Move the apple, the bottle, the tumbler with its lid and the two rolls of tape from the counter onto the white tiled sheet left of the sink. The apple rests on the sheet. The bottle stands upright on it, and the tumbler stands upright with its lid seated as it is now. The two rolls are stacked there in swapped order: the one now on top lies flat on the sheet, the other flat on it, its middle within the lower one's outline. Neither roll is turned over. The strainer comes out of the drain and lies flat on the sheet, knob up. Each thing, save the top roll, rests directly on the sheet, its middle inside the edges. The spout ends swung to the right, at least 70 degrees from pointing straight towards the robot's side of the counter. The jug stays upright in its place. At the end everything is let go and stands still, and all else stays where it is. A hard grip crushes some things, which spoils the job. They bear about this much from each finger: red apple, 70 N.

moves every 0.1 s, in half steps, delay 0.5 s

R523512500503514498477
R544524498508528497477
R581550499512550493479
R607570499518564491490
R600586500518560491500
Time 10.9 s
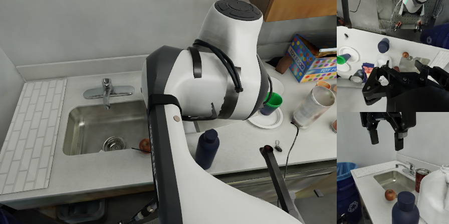C554 R509624336488599512406493467088e507571209

R582594501518552491500
R547566501513532494500
R521538501510518497500
R507510502509510498500
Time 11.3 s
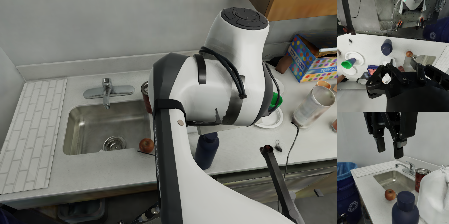C554 R516628336492599515402495481065e505572208

R504498502508506497500
R506494501508504497500
R506496501506504498500
R504496502506504498500
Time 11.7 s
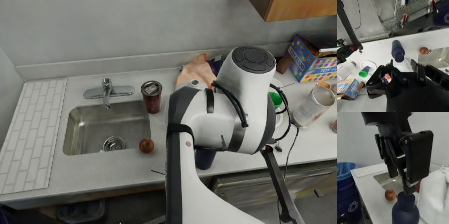C554 R528641336500598521400499504065e500572206

R504498502506502498500
R504498502506502498500
R504498502506502498500
R504498502506502498500
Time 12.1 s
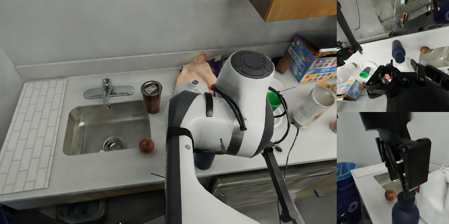C554 R528642336501598522400499506065e499572206

R504498502506502498500
R504498502506502498500
hold
hold
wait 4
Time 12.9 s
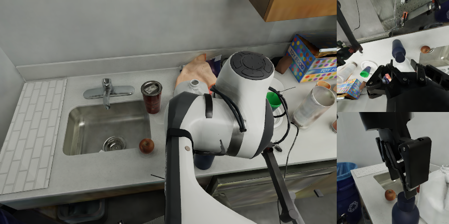C554 R529641337501597523400500507065e499573205

R501524507
R500550516
R501568520
R502576522
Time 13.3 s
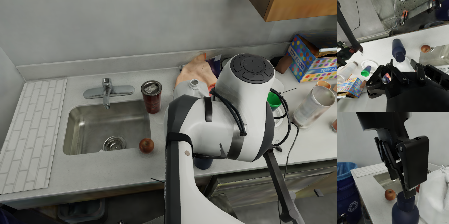C554 R529641336502597524400500507065e499574204

R503564520
R504552518
R503530513
R503516510
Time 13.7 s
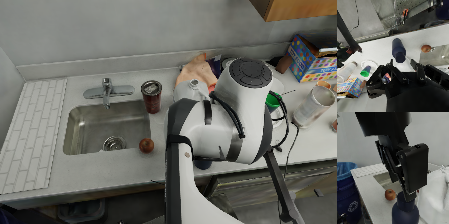C554 R529644337502597525400500507065e500573204

R502506509
R502502506
R502502506
R502502506
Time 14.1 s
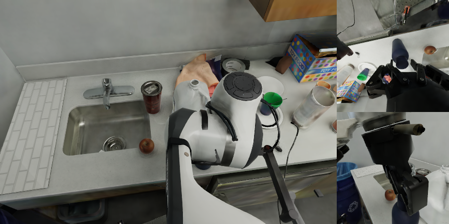C554 R529654339502597525400500507065e500571208

R502502506
R502502506
R502502506
R502502506
R502502506
R501500504
R501498504
R501496504
R501494504
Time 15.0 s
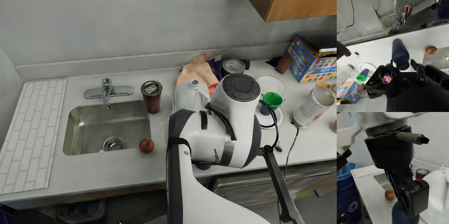C554 R529655340502597525400500508065e500571209

R500494503
R500494503500500500460
R500494503500500500460
R500494503500500500460
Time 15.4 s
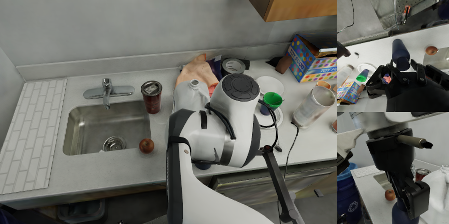C554 R529656340502597524400500508065e500570210

R500494503500500500460
R500494503500500500460
R498494501500500500460
R498472501500500500460
R497450502
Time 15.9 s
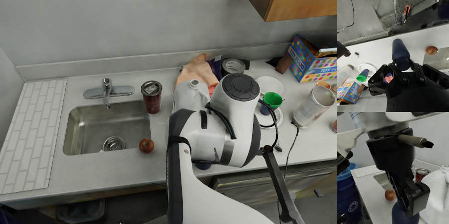C554 R529655340502597524400500508048e500570210

R477424506498496501490
R454404506497494500490
R406396511498486501490
R366398515500482503490
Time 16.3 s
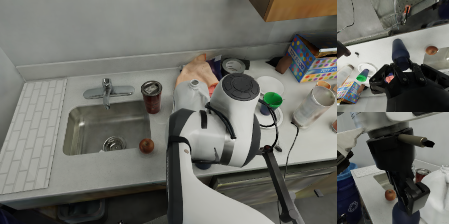C554 R529655340502597524400500508043e500570210

R333410515498476504490
R319422514498474504490
R315434514498472504490
R315442514497472502490
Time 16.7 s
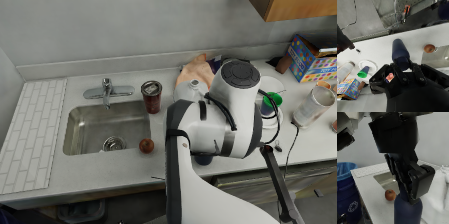C554 R527648342503597524400501506043e501570210

R316456519497472502490
R315468522494472502490
R312482524494472502490
R312490527493472501490
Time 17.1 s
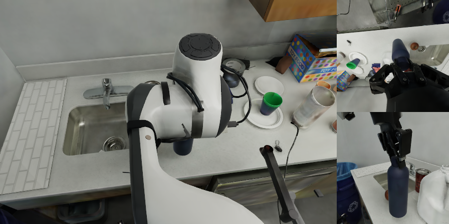C554 R504636347500597526400501493043e503570210

R310496528494470502490
R308498532497470502490
R308500535497472502490
R307502536497472502490
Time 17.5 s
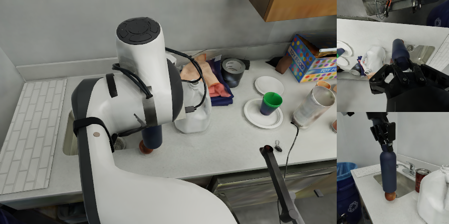C554 R476630350496596526402501478043e503568215

R305502535498472504490
R304502536497472505490
R303504534497474505490
R303504534495474504490
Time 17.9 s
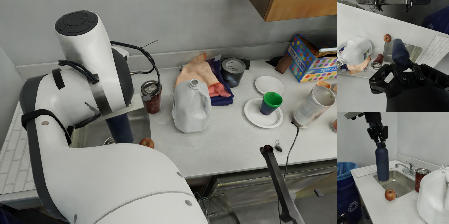C554 R448631353493597524407502463043e500564227

R301504533495474504490
R301504536497474502490
R304504536498476501490
R304506536498476501490
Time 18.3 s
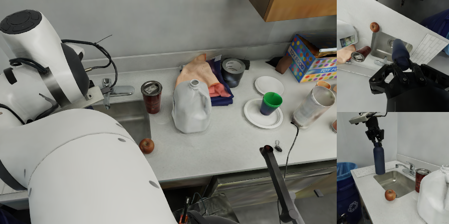C554 R420633356490597522413502450043e492562242

R305508535498478501490
R307510534497478500490
R313512531494480499490
R316514532494482499490
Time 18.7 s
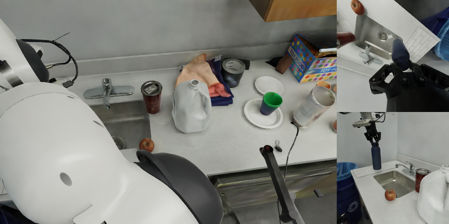C554 R395635359486597520420501440043e483562256

R334520535494484499490
R348526537494488499490
R381532536496492501490
R406534539496494501490
